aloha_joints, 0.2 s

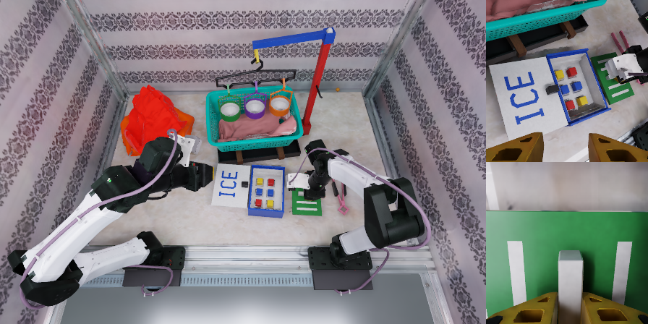R joints 16 84 45 -48 -8 -70, 219 -221 45, 1 13 -99, 100 -7 0, 12. L joints -48 53 68 -56 3 -32, 176 107 305, 49 -58 -65, -40 -81 42, 26. Camera -164 -4 945, 50 2 -87, 0 -100 -2
[-0.833, 0.918, 1.192, -0.978, 0.045, -0.550, 0.28, 0.277, 1.473, 0.792, -0.845, -0.132, -1.225, 0.13]

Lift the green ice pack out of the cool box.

[-0.833, 0.918, 1.192, -0.978, 0.045, -0.550, 0.28, 0.275, 1.477, 0.748, -0.769, -0.152, -1.217, 0.00]
